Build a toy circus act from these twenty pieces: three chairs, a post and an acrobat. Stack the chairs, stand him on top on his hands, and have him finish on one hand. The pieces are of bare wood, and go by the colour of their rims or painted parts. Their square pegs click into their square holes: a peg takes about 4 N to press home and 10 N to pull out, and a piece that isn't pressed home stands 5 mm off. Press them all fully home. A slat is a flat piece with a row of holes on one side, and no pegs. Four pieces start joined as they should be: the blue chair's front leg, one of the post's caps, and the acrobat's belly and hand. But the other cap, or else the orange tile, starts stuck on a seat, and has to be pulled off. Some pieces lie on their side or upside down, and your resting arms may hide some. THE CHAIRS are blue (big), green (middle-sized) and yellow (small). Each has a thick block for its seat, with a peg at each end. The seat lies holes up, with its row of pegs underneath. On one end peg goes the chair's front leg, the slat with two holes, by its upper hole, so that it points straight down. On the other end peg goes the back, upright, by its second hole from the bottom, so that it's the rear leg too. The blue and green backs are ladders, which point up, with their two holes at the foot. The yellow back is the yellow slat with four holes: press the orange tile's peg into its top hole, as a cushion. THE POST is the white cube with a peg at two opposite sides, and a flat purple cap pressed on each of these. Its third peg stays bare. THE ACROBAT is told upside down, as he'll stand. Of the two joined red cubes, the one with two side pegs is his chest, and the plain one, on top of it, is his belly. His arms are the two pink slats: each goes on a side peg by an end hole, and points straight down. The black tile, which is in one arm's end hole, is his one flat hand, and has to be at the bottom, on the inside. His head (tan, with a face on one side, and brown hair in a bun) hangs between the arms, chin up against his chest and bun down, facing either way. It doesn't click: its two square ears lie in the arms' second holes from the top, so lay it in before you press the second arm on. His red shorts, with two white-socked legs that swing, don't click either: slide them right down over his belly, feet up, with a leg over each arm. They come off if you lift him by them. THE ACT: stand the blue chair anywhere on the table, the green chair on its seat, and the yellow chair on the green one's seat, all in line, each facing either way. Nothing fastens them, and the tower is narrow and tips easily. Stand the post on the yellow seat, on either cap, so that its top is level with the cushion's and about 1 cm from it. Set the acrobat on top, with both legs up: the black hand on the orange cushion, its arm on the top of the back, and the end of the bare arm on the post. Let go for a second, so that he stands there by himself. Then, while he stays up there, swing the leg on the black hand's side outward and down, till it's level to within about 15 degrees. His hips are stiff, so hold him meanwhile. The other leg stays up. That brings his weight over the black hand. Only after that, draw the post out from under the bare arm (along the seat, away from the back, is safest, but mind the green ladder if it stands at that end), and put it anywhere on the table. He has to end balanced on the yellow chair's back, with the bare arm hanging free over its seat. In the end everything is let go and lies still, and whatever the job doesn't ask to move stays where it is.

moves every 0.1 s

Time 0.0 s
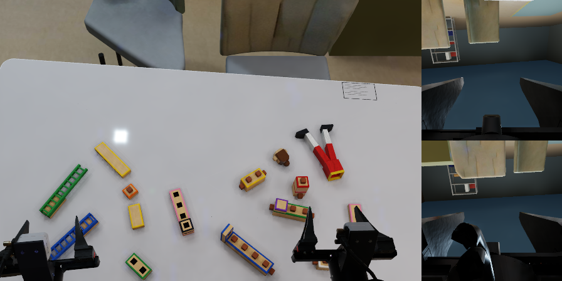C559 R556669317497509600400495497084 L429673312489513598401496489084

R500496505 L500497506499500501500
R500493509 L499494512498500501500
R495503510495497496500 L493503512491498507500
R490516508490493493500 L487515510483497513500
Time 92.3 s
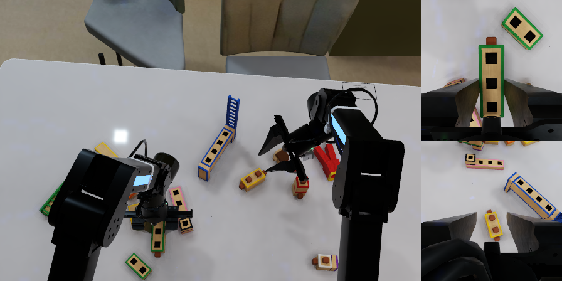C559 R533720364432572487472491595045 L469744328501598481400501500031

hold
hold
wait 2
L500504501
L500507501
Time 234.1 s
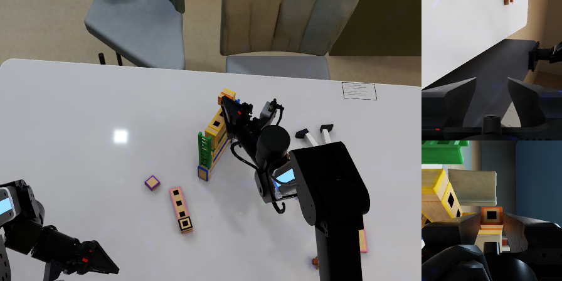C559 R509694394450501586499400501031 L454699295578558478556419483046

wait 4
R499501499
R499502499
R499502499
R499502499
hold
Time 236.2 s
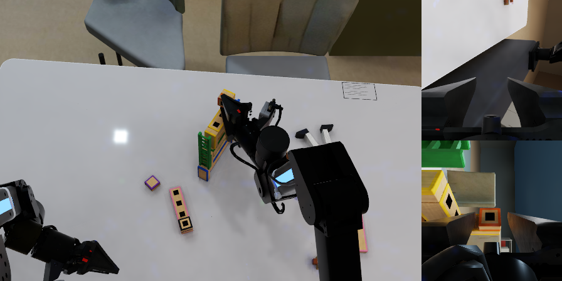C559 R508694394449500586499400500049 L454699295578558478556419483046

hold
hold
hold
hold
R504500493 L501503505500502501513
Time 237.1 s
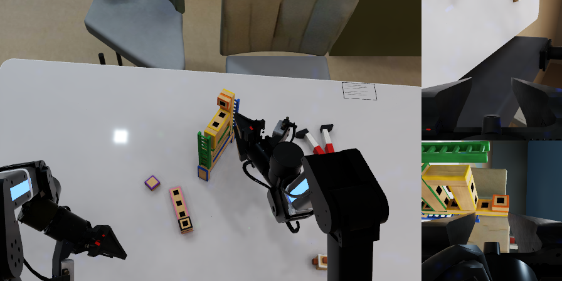C559 R518699380453515587493401513051 L455704305569566471561425474058

R540519453476509489510 L505527540506512516500
R541524453472509490506 L504528541506511516500
R541528452470508491500 L504528542507511516500
R541530451468507493500 L504528542508510516500
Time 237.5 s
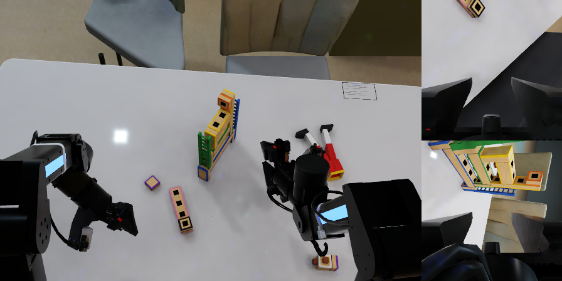C559 R534707362466550580484413547058 L457713321550580468569441458058

R542530450467507495500 L504527542509510516500
R542530448466507499500 L503528543510509516500
R540530446466506502500 L503528544511509516500
R538529445468504506500 L504528544512508515500
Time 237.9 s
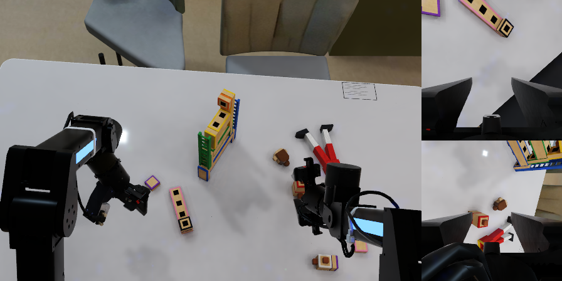C559 R553718345475580555488441580058 L459723337530592473573460444058

R537527445469504508500 L504528544513507515500
R536525445470504512500 L504527545514506514500
R534525445471504514500 L504527546514506513500
R533525445473504517500 L504529546515505512500
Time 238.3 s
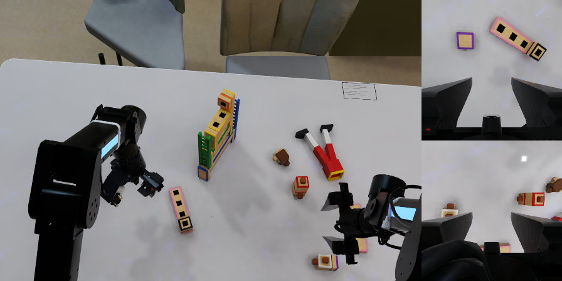C559 R568727328469591527499471596058 L460731352514598485573479435058

R532525446475504519500 L504531544515505512500
R523523456481503518500 L503530535512504509500
R514521464486502516500 L502529526509503506500
R502516481493501510500 L500523515505501504500
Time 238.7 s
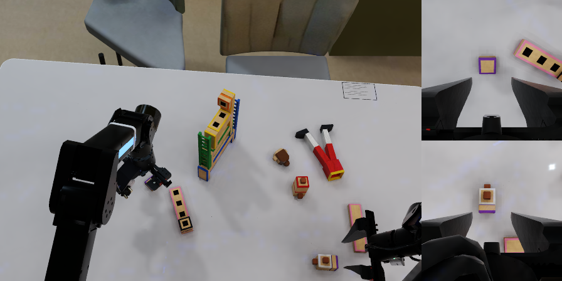C559 R580738312452587506508498600058 L461741364503600497571496430058

R495512492497500505500 L500517508504501502500
R494504499 L500510505
R496500500 L500507505
R497498500 L500505504
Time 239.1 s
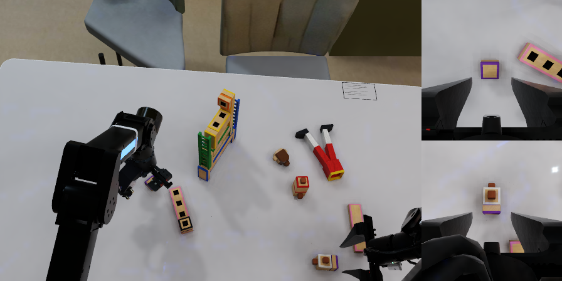C559 R580741311449586504508500600058 L461744365502600499571498430058

R497498499 L500505503
R497498499 L499505503
R497498499 L499505503
R497498499 L500504502
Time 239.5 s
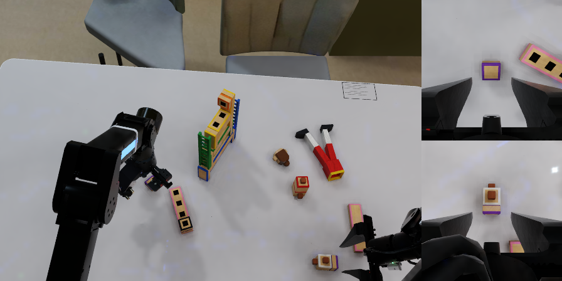C559 R580741311449586504508500600058 L461745365501600500571499430058

R498498499 L500502501
R499499499
hold
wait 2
R498508501 L500509500
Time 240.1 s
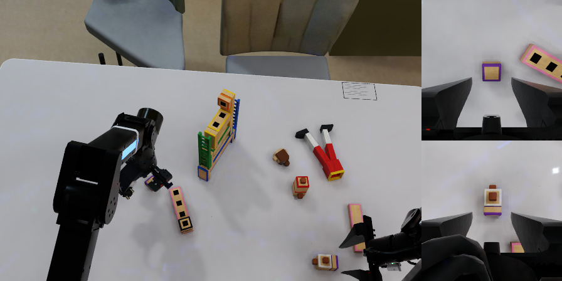C559 R579741310448585503508501600058 L461746366501600501570500429058

R496515501 L500516500
R496517501 L501516500499501500500
R497515501 L501510502
R498513502 L501506502
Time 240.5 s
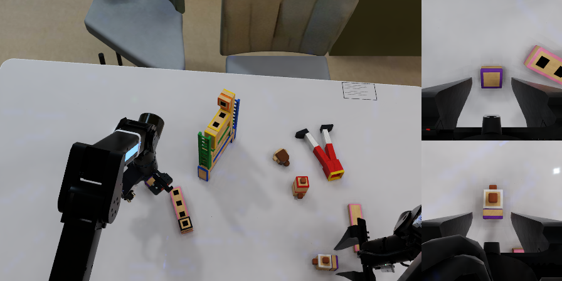C559 R577746310448585503508501600058 L461751365501600500570499429058

R498511501 L501505501
R499510501 L501505501
R499507500 L501503501
R499507500
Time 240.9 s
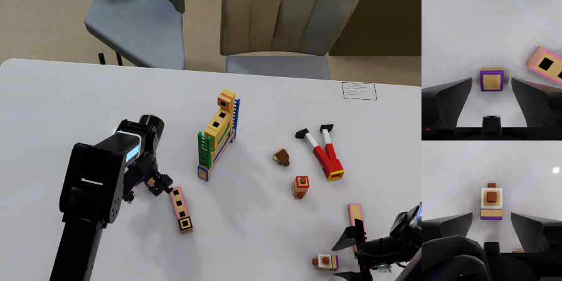C559 R577749311448586504508500600058 L461753365501600500570499428058

R499508501
R498509500
R499506500500501500460 L501500500501501500460
R500504500500501500460 L501500500500501500460
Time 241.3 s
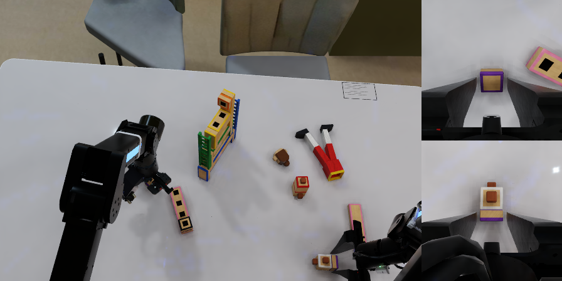C559 R577751311448586504508501600045 L461753366501600500570500428044

R500502500500500500460 L500499500500500500460
R500502500500500500470 L500499500500500500470
R500502500500500500470 L499500499500500500470
R500502500500500500470 L500500499500500500470
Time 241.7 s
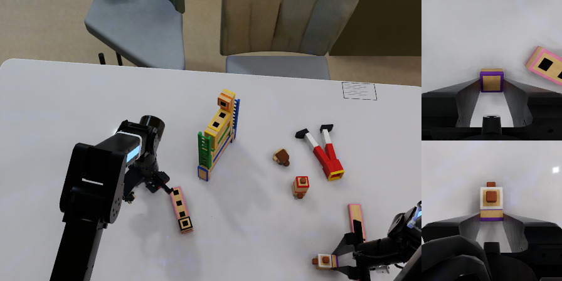C559 R577751311448586504508500600031 L461754365501600500569499428031

hold
hold
hold
hold
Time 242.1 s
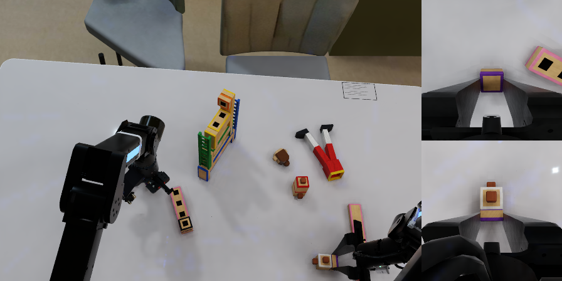C559 R577751311448585504509500600031 L461754365501600500569499428031

hold
R500494499 L500491501
R500486499 L500483501
R487472504500498501490 L509468488506501494490
R475461508501497502490 L517459475511502489490
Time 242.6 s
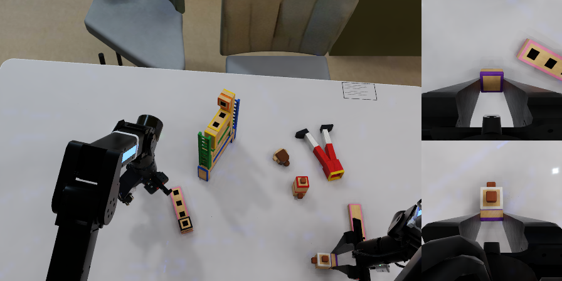C559 R575747311448586504508500600031 L461748363502600501569500428031

R458465514501495505490 L530460470518505481490
R449474517501495508490 L538465468522506477490
R444479517501494509490 L539469465522508475490
R444479518501495509490 L540468466523509474490
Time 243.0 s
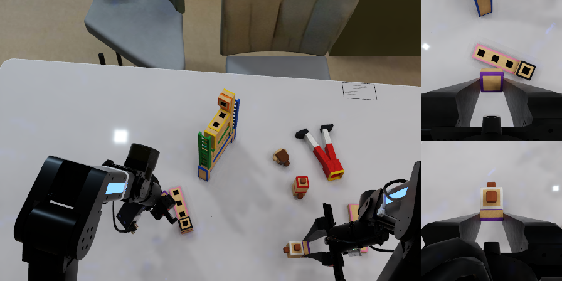C559 R557737316442581500498499600031 L473735346526594522564501423031

R446478520500495508490 L540467467523511473490
R446478520500494509490 L540465466522512473490
R445478519499494510490 L541464465521514474490
R444478518497494510490 L542463464521515474490
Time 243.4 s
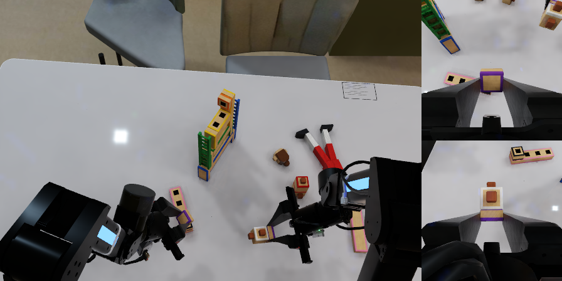C559 R532729324433574493487497599031 L488723328560570539551505414031

R452481515496494509490 L540469472518513478490
R461484511496495507490 L538474481515511482490
R475489505496497505490 L529485493509506489490
R485492503497499504490 L520493500504502494490
